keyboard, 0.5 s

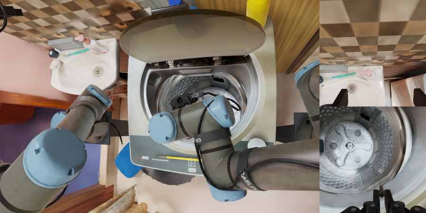R -114 772 32, 20 97 10, 96 -22 19, 11. L -705 446 393, 2 89 46, 100 0 -6, 88. Camera 856, -35 93 12, 93 36 0

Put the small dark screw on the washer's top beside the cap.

R> d92 f34 s76 i1 e11 l8 x11
